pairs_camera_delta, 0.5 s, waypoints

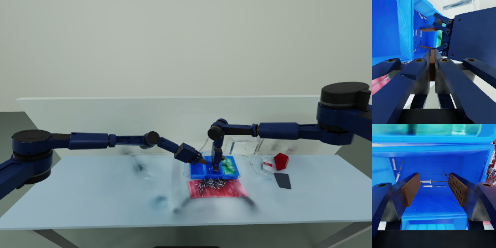R 173 278 792, 1 84 55, -3 55 -84, 46. L 102 213 711, 77 46 44, 62 -70 -35, 0. Base. Camera 696, 0 -84 -54

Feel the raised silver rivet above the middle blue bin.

R: position x=+0 y=+10 z=+7 rotation rx=+0.1 ry=-0.2 rz=+0.3 grip=+10 | L: position x=+0 y=+0 z=+0 rotation rx=-0.1 ry=+0.0 rz=-0.1 | base forward=+0 left=+0 turn_left=+0.0
